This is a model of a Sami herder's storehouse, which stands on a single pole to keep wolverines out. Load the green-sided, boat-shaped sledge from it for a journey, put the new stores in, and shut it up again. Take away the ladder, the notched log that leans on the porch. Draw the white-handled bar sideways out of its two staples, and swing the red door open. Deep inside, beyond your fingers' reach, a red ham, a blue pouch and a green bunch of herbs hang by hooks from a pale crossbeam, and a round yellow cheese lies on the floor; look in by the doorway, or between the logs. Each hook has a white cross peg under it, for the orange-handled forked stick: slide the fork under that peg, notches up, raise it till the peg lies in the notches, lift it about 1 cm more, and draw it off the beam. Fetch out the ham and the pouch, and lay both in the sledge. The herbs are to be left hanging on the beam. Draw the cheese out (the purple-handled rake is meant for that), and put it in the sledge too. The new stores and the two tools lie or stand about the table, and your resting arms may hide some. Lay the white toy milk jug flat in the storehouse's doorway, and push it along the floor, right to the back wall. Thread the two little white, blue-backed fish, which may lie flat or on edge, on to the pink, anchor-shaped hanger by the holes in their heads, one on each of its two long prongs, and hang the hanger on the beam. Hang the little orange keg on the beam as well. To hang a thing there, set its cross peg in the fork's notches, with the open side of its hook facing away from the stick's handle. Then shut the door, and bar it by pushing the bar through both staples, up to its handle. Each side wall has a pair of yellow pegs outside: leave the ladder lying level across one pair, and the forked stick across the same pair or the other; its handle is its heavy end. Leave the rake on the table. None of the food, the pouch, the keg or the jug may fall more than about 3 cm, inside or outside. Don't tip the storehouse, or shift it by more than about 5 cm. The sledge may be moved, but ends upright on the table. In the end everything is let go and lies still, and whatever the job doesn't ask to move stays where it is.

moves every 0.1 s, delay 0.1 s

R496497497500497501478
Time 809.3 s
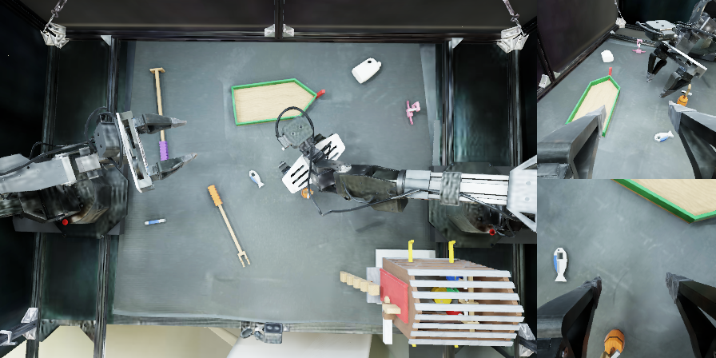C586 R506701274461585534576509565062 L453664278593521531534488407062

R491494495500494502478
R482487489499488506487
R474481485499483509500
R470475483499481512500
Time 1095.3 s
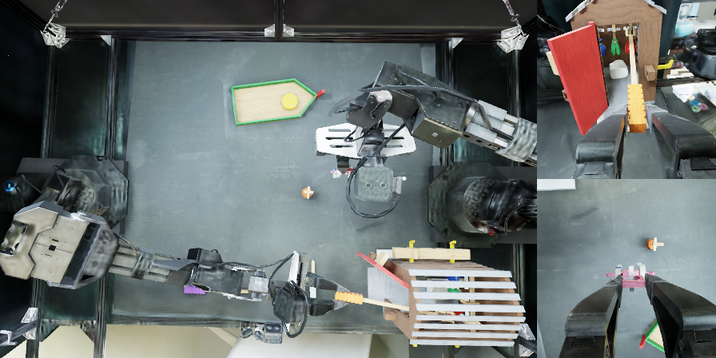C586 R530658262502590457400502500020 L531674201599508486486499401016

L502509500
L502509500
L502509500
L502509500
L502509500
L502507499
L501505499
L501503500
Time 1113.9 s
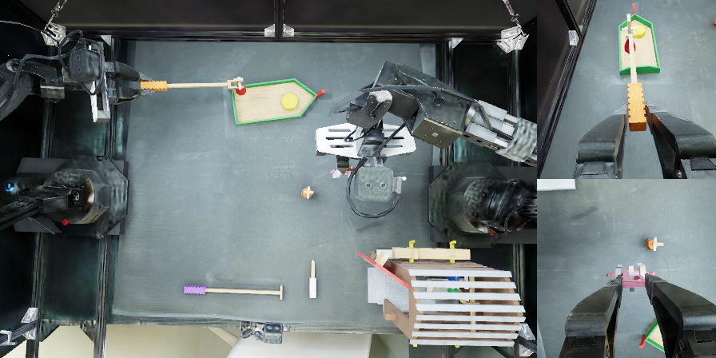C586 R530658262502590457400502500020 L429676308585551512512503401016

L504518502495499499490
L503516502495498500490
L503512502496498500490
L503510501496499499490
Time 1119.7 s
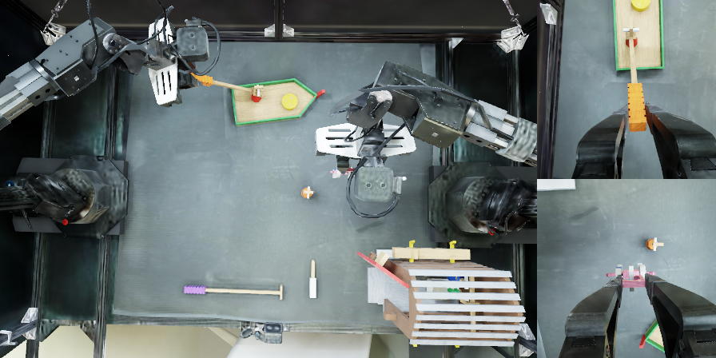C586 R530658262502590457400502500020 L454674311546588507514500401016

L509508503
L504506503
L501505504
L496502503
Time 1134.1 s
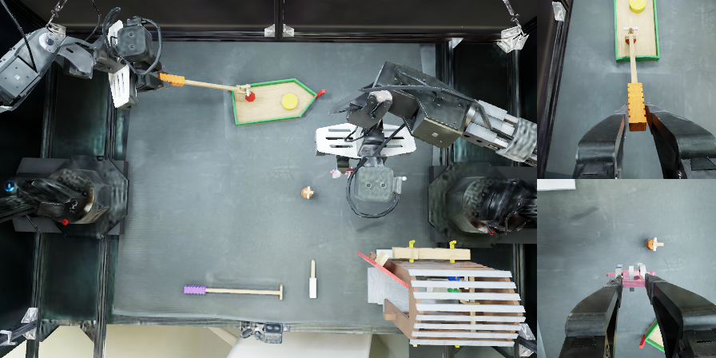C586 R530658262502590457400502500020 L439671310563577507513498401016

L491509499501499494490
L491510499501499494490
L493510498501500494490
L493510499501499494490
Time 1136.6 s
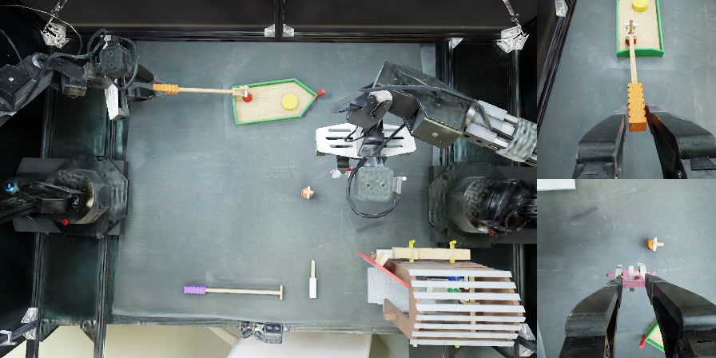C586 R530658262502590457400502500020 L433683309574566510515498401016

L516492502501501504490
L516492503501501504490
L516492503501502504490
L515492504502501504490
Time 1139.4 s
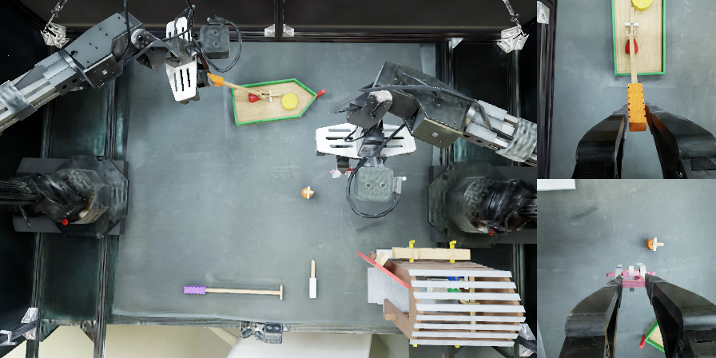C586 R530658262502590457400502500020 L459677313539592503515497401016

L505496501
L505496500
L504496500
L505495500
L505495500
L504496500
L505496500
L505496500
L505496500
L503493500
L501492499
L497486499
L493481499
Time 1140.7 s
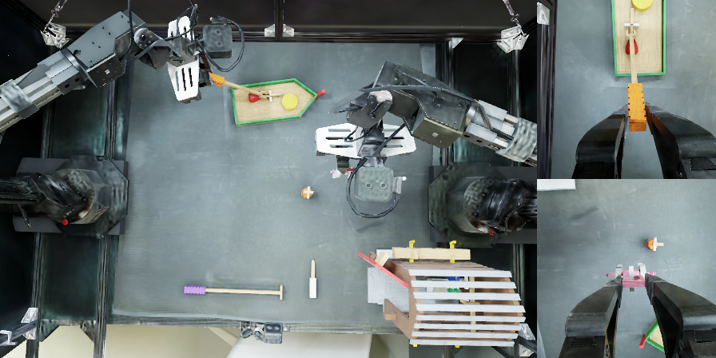C586 R530658262502590457400502500020 L460677313538592503514497401016

L484475498503500496490
L476471499504500491490
L468471499505499486490
L464473498505499483490
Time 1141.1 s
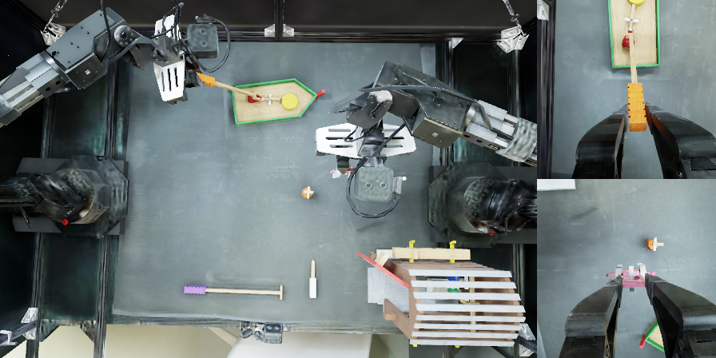C586 R530658262502590457400502500020 L454672311542591503513497401016

L474479498504498487490
L481482491503499486490
L486484482503501483490
L496485472503502480490
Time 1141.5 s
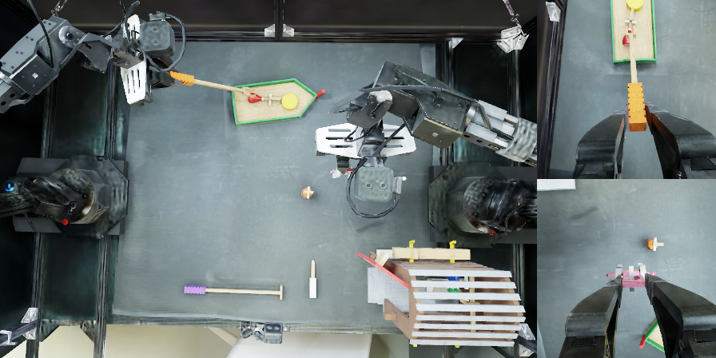C586 R530658262502590457400502500020 L445668310554584505513497401016

L505489466502502480490
L509493471502502485490
L512494469501503486490
L515494465501504485490
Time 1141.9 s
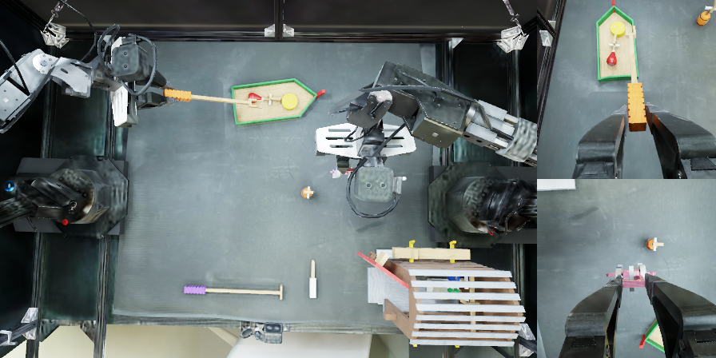C586 R530658262502590457400502500020 L445666299572569504509496401016

L516495465501504486490
L516495464501504486490
L516496462501504485490
L514496465501504486490
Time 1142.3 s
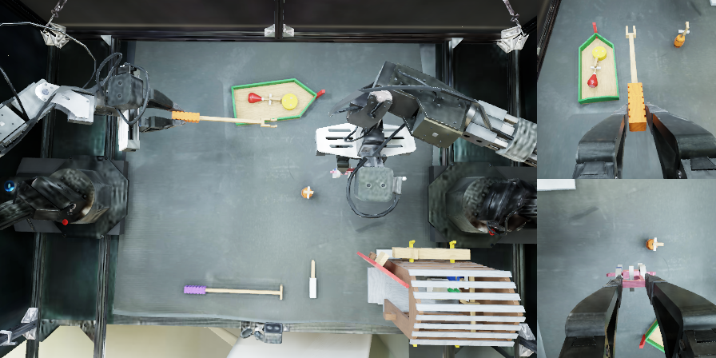C586 R530658262502590457400502500020 L449665289581558502505496400016

L515496464500504485490
L516496463500504484490
L514497465500504486490
L514496464499504486490
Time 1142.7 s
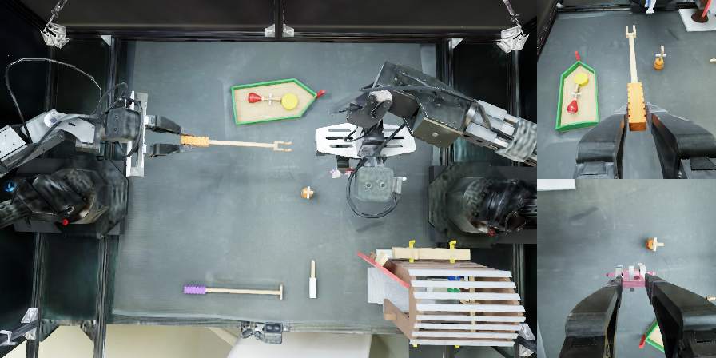C586 R530658262502590457400502500020 L455665275591541498498498400016

L514497462499504485490
L511497470498503488490
L510498472497502490490
L511497472498502489490
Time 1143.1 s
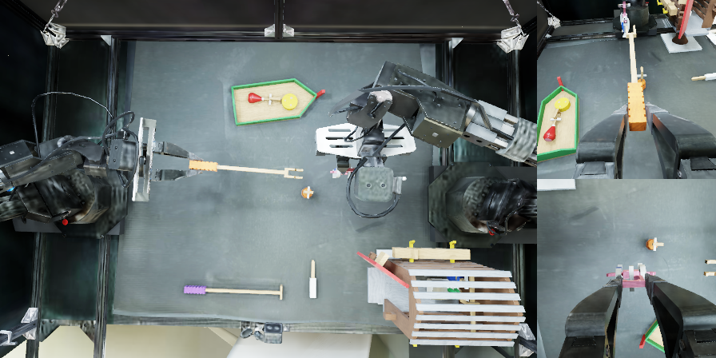C586 R530658262502590457400502500020 L459665265596528493493500400016

L513499466497503490490
L512501466496502491490
L510504469496500494490
L508506471497499497490
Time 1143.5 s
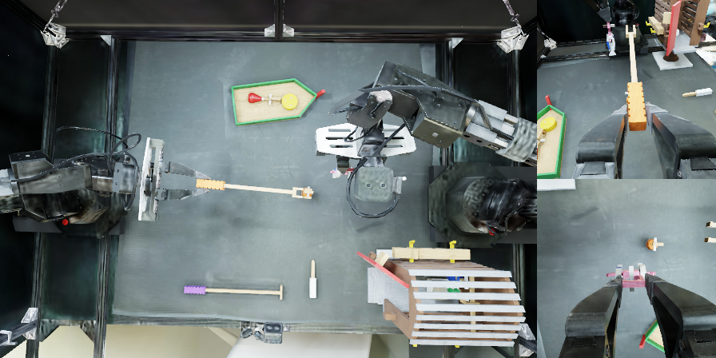C586 R530658262502590457400502500020 L463664255599515492492501400016

L508507471497498499490
L508507471497498499490
L508508468497498499490
L509507468497497499490
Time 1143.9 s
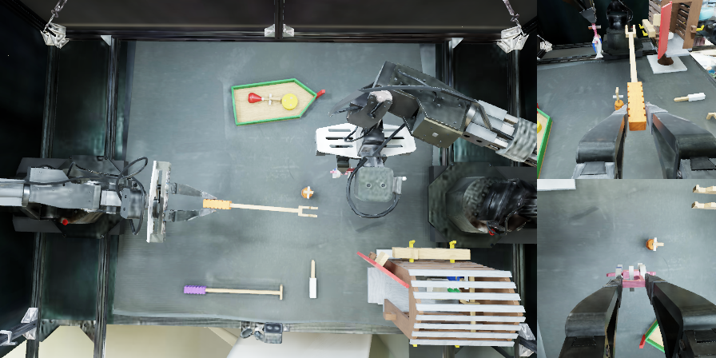C586 R530658262502590457400502500020 L466666246599513494494501400016

L510507465498496499490
L513504462498496498490
L514503458498496498490
L514503457498496498490
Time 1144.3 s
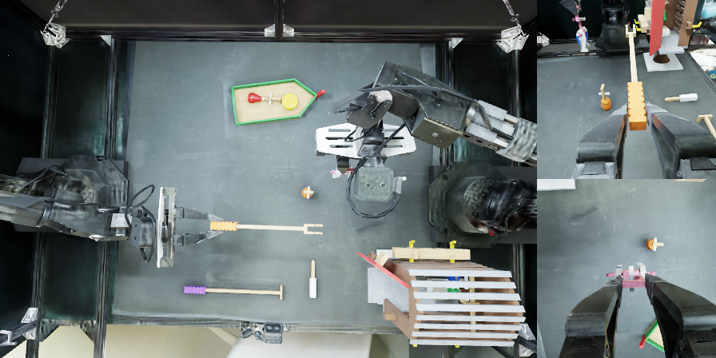C586 R530658262502590457400502500020 L468671235599514499499500400016

L512502461499497498490
L512502461499497497490
L512502459499497497490
L512502456499497497490
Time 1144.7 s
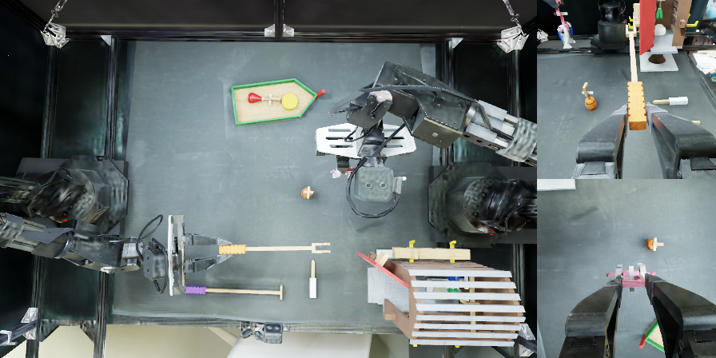C586 R530658262502590457400502500020 L473674224599514505505499400016

L512502454500498497490
L513502455499498497490
L512502456499498497490
L516500457499498497490
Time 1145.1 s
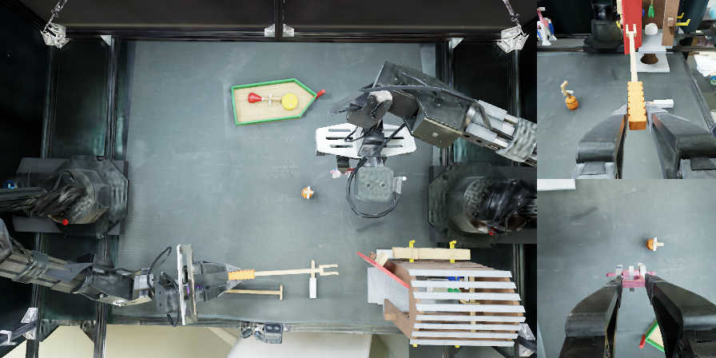C586 R530658262502590457400502500020 L477678210599513510510499401016

L519499457499498497490
L523495467499499497490
L526492477499500497490
L527489487
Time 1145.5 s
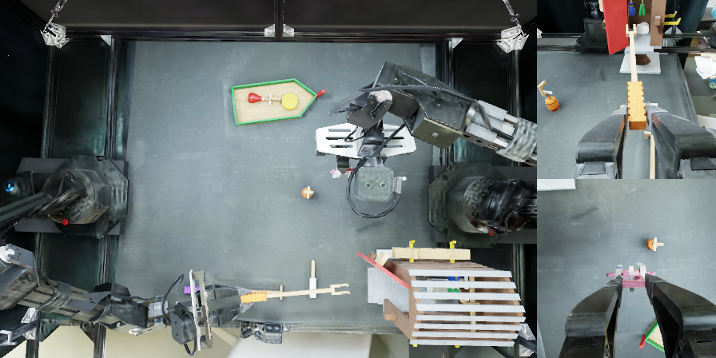C586 R530658262502590457400502500020 L483681198598513514514500401016

L526488495
L523486498
L515487497499501497490
L512488496500502497490
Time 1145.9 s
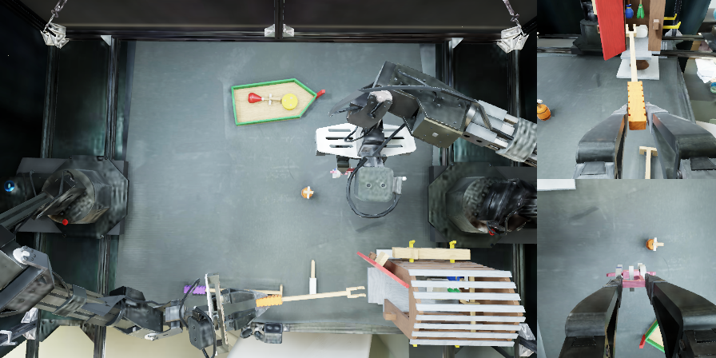C586 R530658262502590457400502500020 L491680197598513515515499401016

L511487495500502497490
L512487496500502497490
L512487496499502497490
L511487496499502497490
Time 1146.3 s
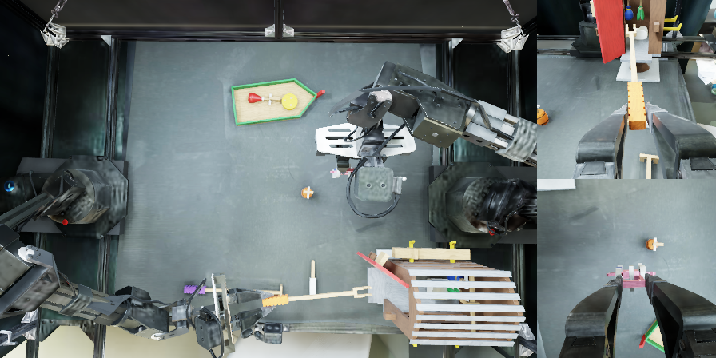C586 R530658262502590457400502500020 L494680197598513515515499401016

L511486496499501497490
L510487496500501497490
L507488496500502497490
L505488496499502497490
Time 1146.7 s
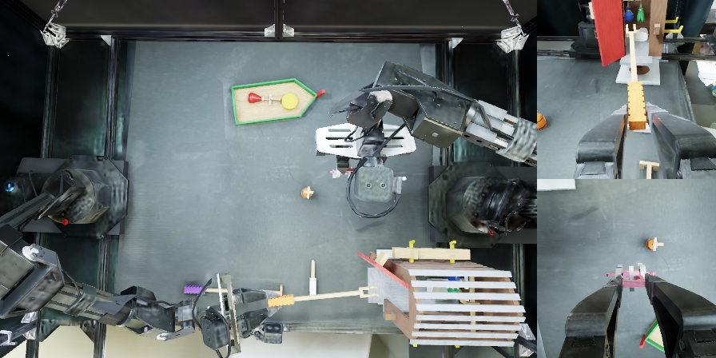C586 R530658262502590457400502500020 L497680197598513515515499401016

L504487496499502497490
L503488495499502497490
L503487496499501496490
L502487495499501496490
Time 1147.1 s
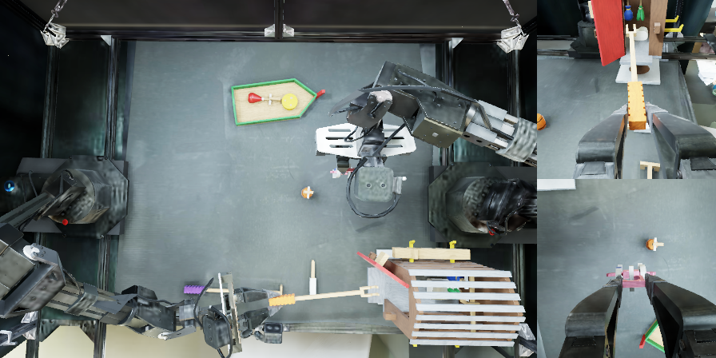C586 R530658262502590457400502500020 L497680197598514515515500401016

L502487495499501496490
L502486495499502496490
L502487494499502497490
L502487494499502497490
L502487496499501497490
L502487495499502497490
L502486494499502496490
L503486494499502496490
L502486495499502496490
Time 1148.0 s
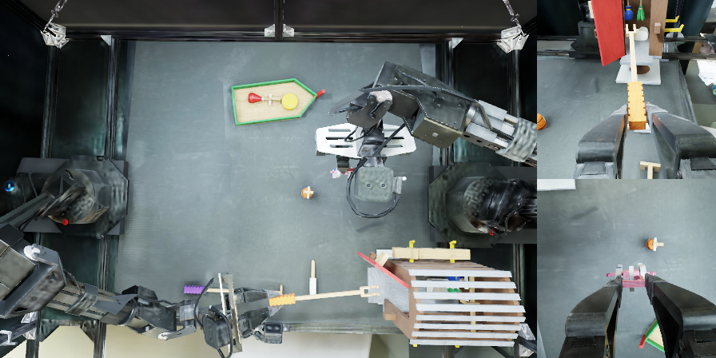C586 R530658262502590457400502500020 L497680197598514515515500401016

L502487495499502497490
L502487495499501497490
L502487496499501497490
L502486496499501496490
